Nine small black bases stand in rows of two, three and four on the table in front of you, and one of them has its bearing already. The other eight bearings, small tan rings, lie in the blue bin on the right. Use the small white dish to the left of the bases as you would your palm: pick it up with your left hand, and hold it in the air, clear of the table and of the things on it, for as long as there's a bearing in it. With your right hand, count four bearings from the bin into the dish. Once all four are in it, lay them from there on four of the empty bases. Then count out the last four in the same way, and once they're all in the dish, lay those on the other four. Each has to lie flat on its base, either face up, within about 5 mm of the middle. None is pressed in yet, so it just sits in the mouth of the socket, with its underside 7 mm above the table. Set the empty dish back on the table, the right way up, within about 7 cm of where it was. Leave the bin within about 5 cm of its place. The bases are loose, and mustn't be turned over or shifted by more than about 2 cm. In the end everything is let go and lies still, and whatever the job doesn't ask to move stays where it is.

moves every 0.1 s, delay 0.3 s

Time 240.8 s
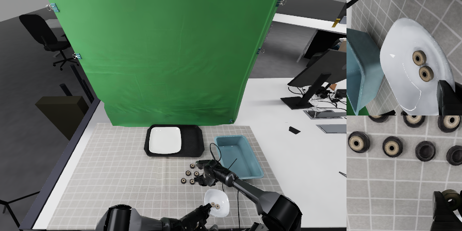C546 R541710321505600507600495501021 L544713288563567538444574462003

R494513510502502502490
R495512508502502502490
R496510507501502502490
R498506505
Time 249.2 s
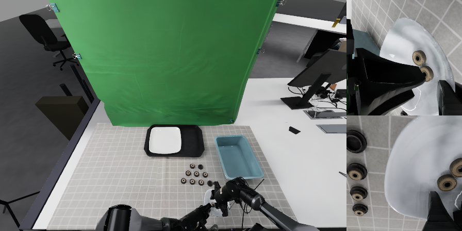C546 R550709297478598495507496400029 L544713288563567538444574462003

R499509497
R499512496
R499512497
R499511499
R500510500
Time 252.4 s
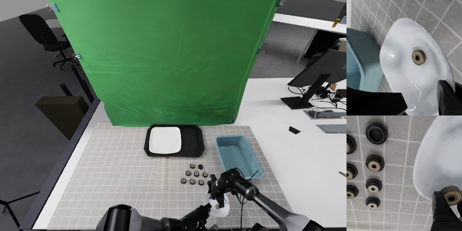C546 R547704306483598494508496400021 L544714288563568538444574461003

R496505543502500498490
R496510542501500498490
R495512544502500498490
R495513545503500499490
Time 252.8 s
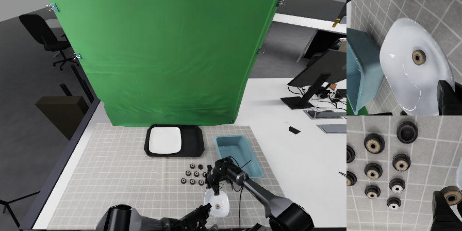C546 R545705319486599493508494400021 L544714288563568538444574462003

R495513545504500499490
R495511546504501499490
R495509547504501499490
R496507546503501499490
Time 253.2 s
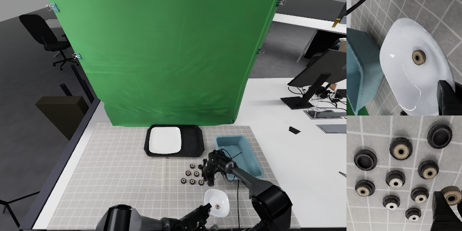C546 R543712331489599491508492401021 L544714288563568538444574462003

R498502534503501500490
R499500528502500499490
R500498524
R500497524
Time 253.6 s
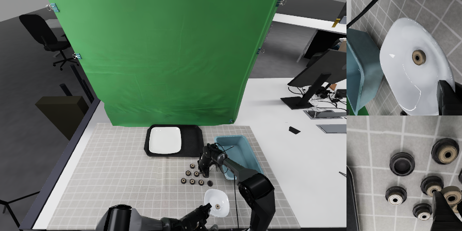C546 R541718344491599493507494400021 L544714288563568538444574462003

R501497521502501499490
R501496518
R502494513
R502492509
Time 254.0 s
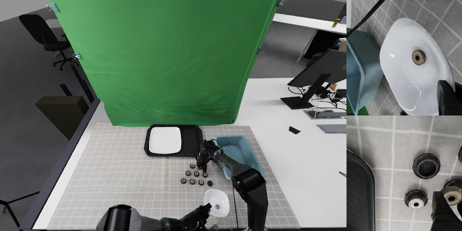C546 R540720350492599493508494400021 L544714288563568538444574462003

R502491506
R503491506
R503491506
R503491505
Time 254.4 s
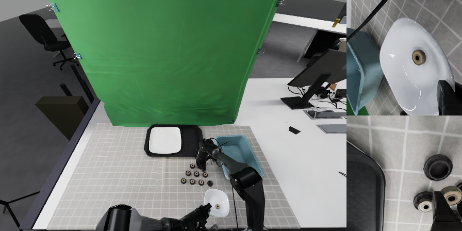C546 R539721352493600494508494401021 L544714288563568538444574462003

R502493504
R502498503
R502501502
R503504502
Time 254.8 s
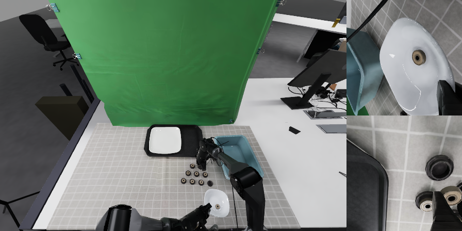C546 R540720353493600494508495400021 L544714288563568538444574462003

R503507502
R502508501
R501508500
R501507499
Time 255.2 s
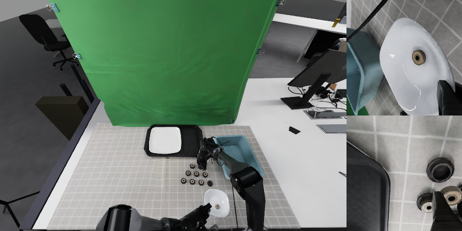C546 R541720353493600494507495400021 L544714288563568538444574462003

R501506498
R501505498
R501505498
R501505498
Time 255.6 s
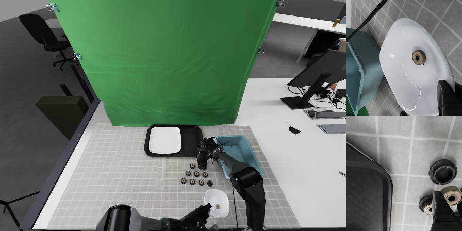C546 R541720353493600495506495400021 L544714288563568538444574462003

R500504498
R500503499
hold
hold
hold
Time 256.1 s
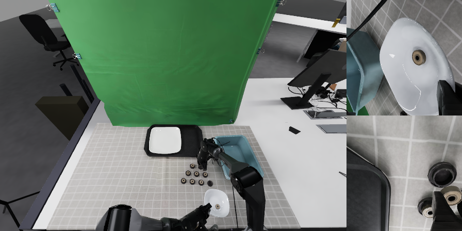C546 R541722353493600495507495400021 L544714288563568538444574462003

hold
R501506500
R503512500
R504514501
R504512501
R502508501
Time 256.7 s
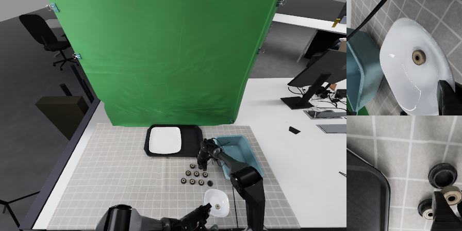C546 R542723353493600495507495400021 L544714288563568538444574462003

R501505501
R500503501
hold
hold
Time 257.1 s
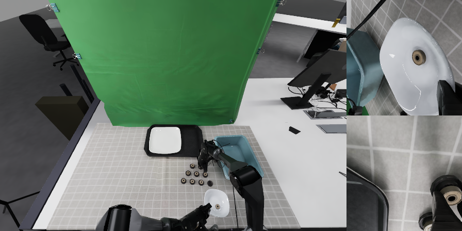C546 R543727353494600495507495400021 L544714288563568538444574462003

hold
R500500500500500500519
R500500500500500500519
R500500500500500500514
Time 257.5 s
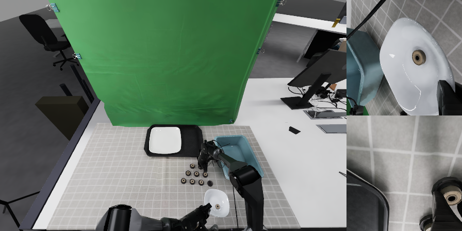C546 R543727353494600495507495400021 L544714288563568538444574462003

hold
hold
hold
hold
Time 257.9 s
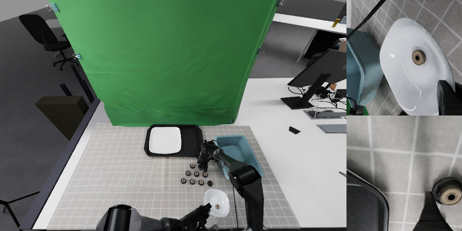C546 R543727353494600495507495400039 L544714288563568538444574462003

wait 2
R500496500
R500493500
R500487500
R499481501
R500473498500494501489
R500467496501487501489
R502464485501482501494
R503464475501481501500
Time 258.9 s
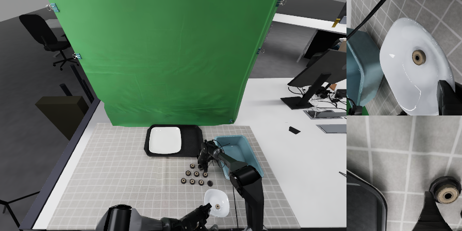C546 R543725353494600494509494401034 L544714288563568538444574462003

R504469465501482501500
R505476458500483501500
R504482460499485501500
R503484460499485501500
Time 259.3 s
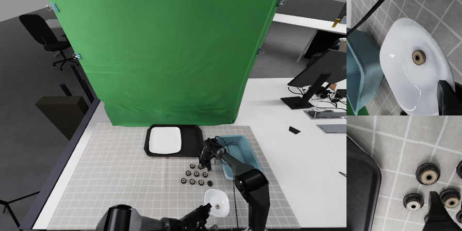C546 R545714348494600494527496404029 L544714288563568538444574462003

R503484458500485501500
R502485462500486500500
R503485461500485500500
R504485459500484500500
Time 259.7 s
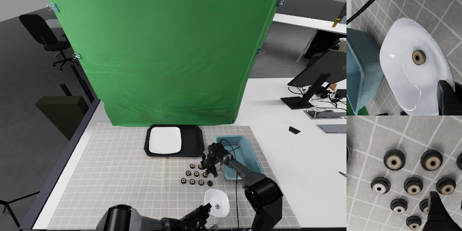C546 R547710335494600492542496409029 L544714288563568538444574462003

R504488466499486500500
R504490464499485500500
R505491461499483500500
R504493469500487500500
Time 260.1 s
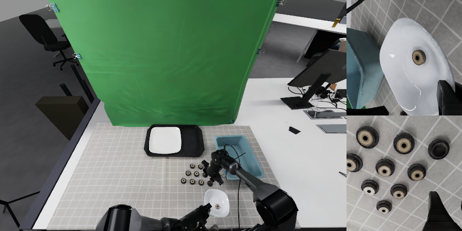C546 R548706323494599492555496417029 L544714288563568538444574462003

R504495469500486500500
R504497467500484501500
R505499463499480501500
R506500463499479500500
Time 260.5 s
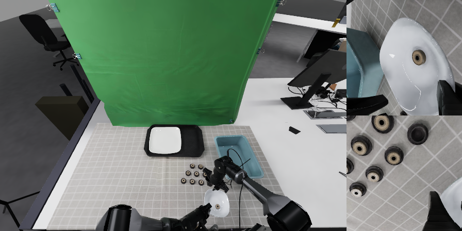C546 R549704314495599490567496426029 L544714288563568538444574462003

R505501465499479500500
R504502467499480500500
R504502472500479500500
R504502475500480500500
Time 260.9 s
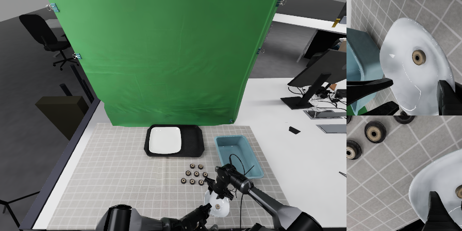C546 R551705303497599489581496442029 L544714288563568538444574462003

R503501483500485500500
R503501486500485500500
R503500487500485500500
R502500490500487500500
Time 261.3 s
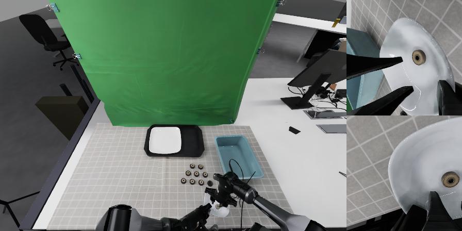C546 R552706295498599488591497459029 L544714288563568538444574462003

R502499493500492499500
R502498496500496499500
R503501498
R503504500
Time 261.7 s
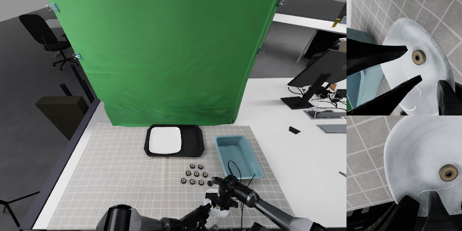C546 R551706292499599487595497470029 L544714288563568538444574462003

R503506501
R502507503
R502507503
R502505503
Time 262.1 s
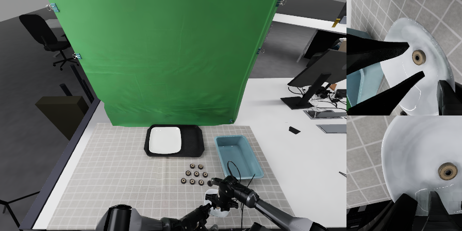C546 R552707291500599486596496472029 L544714288563568538444574462003

R502503502
R502502502
R502501501
R501501501
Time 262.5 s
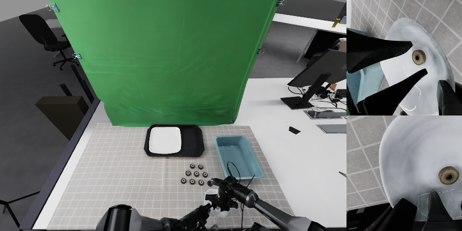C546 R552709292499599487596497472029 L544714288563568538444574462003

hold
hold
hold
hold
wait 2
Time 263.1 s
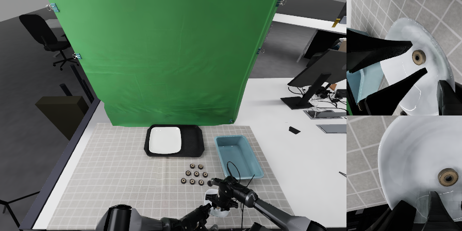C546 R553709292500599487596496472029 L544714288563568538444574462003

R503500504500494500500
R505501508501489500500
R505506508501486500500
R503509507502487501500
R501508505501490501500
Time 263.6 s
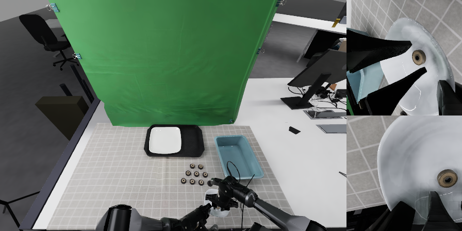C546 R553710292501599487597496477029 L544714288563568538444574462003

R501509502501494500500
R501509501
R501509500
R500506500
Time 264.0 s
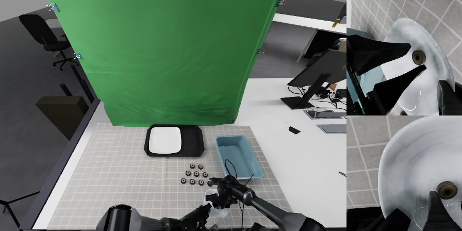C546 R553712294502599488599497489029 L544714288563568538444574462003

R500506500
R500506500
R500505500
R500503500
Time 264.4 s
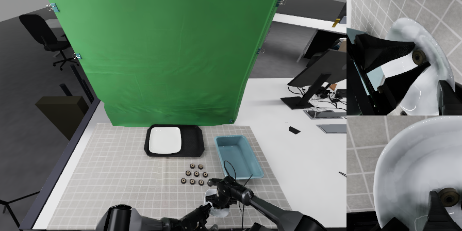C546 R554714294502599488599496489029 L544714288563568538444574462003

R500503500
R500502499
R500502499500500500481
R500502499499500500481
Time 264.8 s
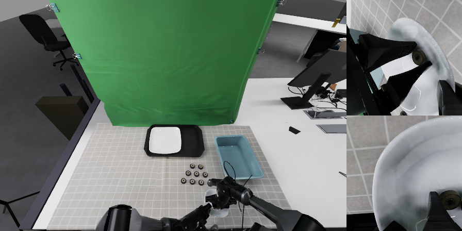C546 R554715294502599488599496490029 L544714288563568538444574462003

R500502499499500500489
R500501499499500500489
R500501499499500500489
hold
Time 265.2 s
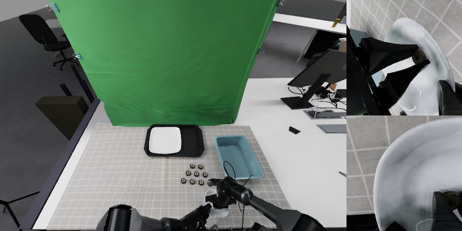C546 R554716294502599489599497490021 L544714288563568538444573462003

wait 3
R501493499
R501486499
R500478509501493500490
R498470519501487501490
R495468533504483502490
R496471541506482503490 L499503500
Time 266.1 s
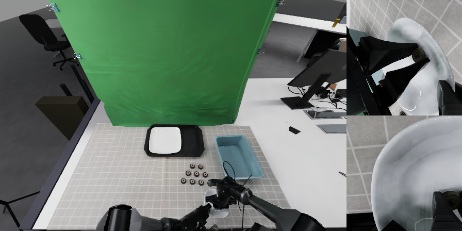C546 R554715294504599486600495492021 L544713288563567538444574462003

R497477536506485502490 L499503500
R498480538507486502490 L499502500
R497481541507486502490 L499502500
R497482542508487502490 L499502500
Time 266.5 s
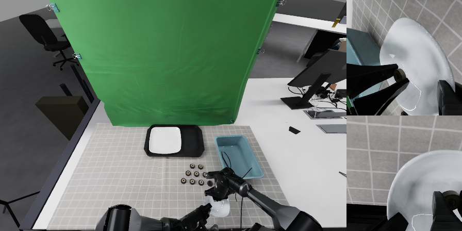C546 R552707304502600490600498509021 L544713288564567538445574462003

R497497540503485500490 L499502500
R498511536498483497490 L499502500
R499513527497486497490 L499502500
R499516520499486498490 L499502500
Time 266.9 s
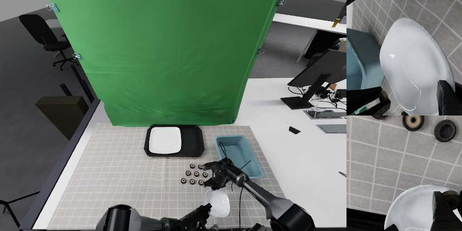C546 R551704315502600495597499524021 L544713288564567538445574462003

R498516516501486500490 L499502500
R497515514503487501490 L499502500
R498514512504486501490 L499502500
R499512509503487501490 L499502500
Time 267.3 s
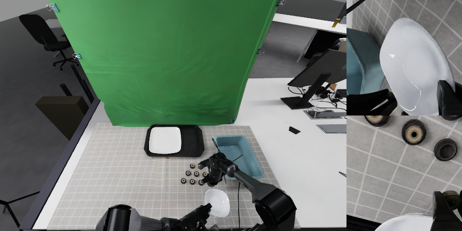C546 R551712320507599488592498540021 L544713288563567538445574462003

R499511507503488501490
R499507506503490501490
R499502505503494500490
R498498505503497500490
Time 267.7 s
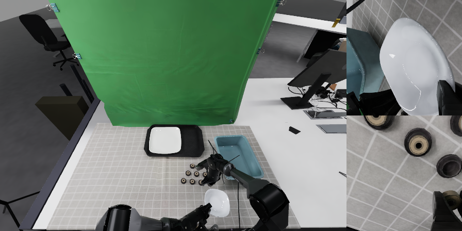C546 R551718322507599490586499552021 L544713288564567538445574461003

R498496504503498500490
R498495504
R498495504
R498495504
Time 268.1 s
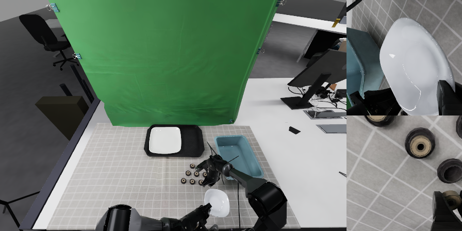C546 R551720322508599491583498555021 L544713288563567538445574461003

R498498504
R499501505
R500504506
R501506505
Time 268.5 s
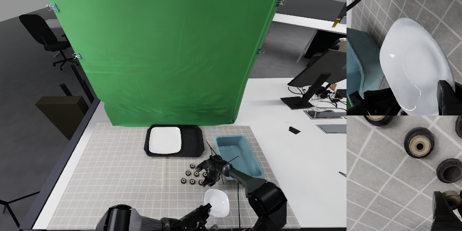C546 R551720322508599492583498556021 L544713288563567538445574462003

R502507504
R502506502
R502503501
R502502501
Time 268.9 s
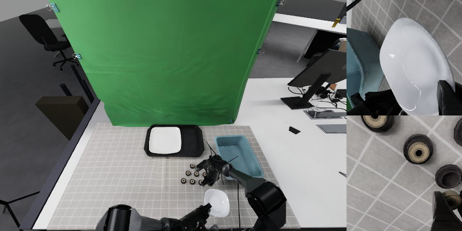C546 R551721324507600494582498557021 L544713288563567538445574462003

R502501501
R502501500
R502501501
R502501501
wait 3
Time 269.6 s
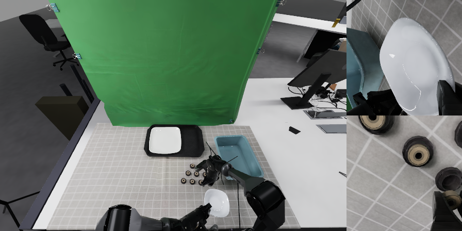C546 R551722324508599493582498557021 L544713288563567538445574462003

hold
R501506502
R502512505
R502514505
R502513505
R501509504
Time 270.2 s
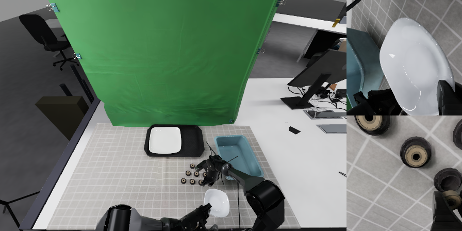C546 R551723325507600493583498556021 L544713288563567538445574462003

R501506502
R500503501
R500502500
hold
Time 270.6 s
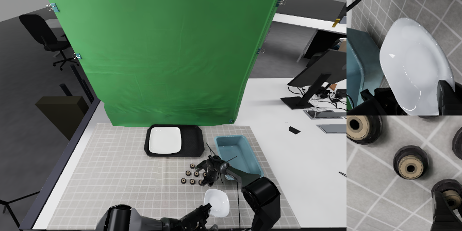C546 R552727326508599493583498556021 L544713288563567538445574462003

hold
R501500500499500500519
R501500500499500500519
R500500500499501500514
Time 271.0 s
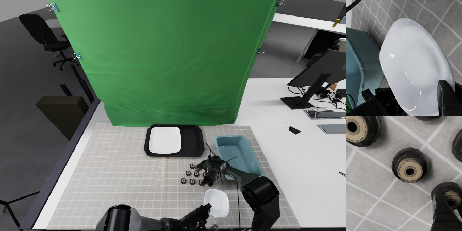C546 R552727327507600494583498556021 L544713288563567538445574462003

hold
hold
hold
hold
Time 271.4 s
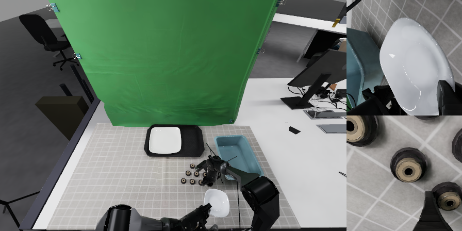C546 R552728327508599493582498557039 L544713288563567538445574462003

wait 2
R500496500
R500493499
R500487499
R500481500
R500469506504504502500
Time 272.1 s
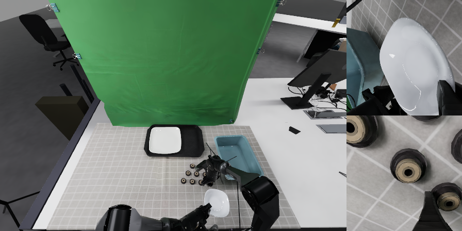C546 R552727327508599493582498557039 L544713288563567538445574462003

R501460510507509504500
R501456513509512505500
R501457518509514505500
R502459522509514505500
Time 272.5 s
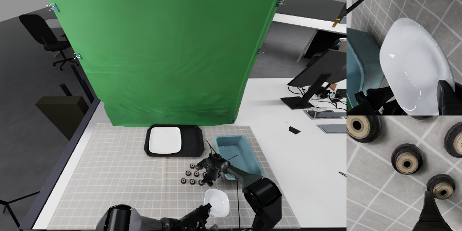C546 R552720328507600495584497554039 L544713288563567538445574462003

R503461524509514505500
R503462527509514505500 L492496501
R503463529509514505500 L484491503
R503464529509514505500 L479487504
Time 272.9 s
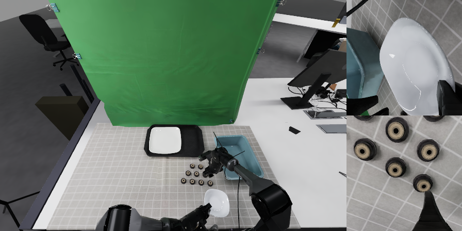C546 R553707335502600504592497540039 L544713288563567538445574462003

R502476519506509503500 L472482506
R501488509503505502500 L465481507
R500496501 L464482506
L463484504499496499497
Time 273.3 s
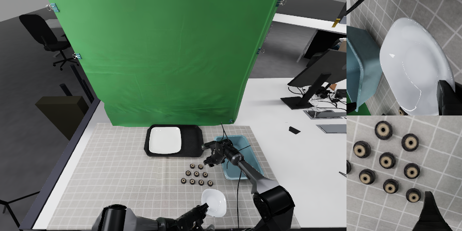C546 R554697345498599513596498526039 L538711289563567539444574463003

L461486503499492499497
L468489503499491499497
L466492502500486499497
L464493500500482499497
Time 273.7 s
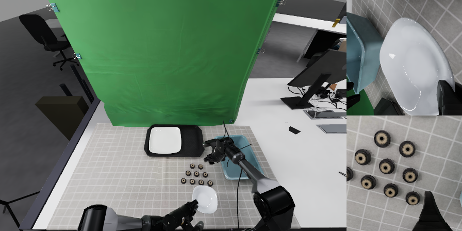C546 R554696345498599514597498525039 L525706291561567541446574460003

L459496501500478499497
L457499503499475499497
L457502505499474499497
L458504506499474499497
